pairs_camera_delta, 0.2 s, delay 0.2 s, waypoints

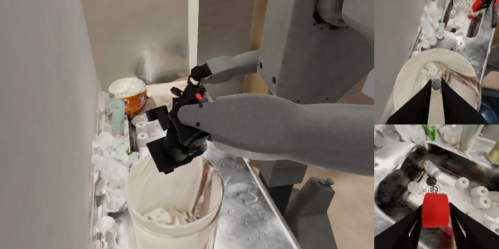R -44 -46 1301, -49 87 7, -68 -43 60, 52. L -47 90 656, -26 45 85, 85 -31 42, 21. Base. Camera 909, 0 -81 -58

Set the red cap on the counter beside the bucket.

R: position x=+4 y=-14 z=-32 rotation rx=-2.0 ry=-3.6 rz=+0.6 grip=-40 | L: position x=+0 y=+0 z=+1 rotation rx=+0.0 ry=+0.0 rz=-0.1 grip=-21 | base forward=+0 left=+0 turn_left=+0.0
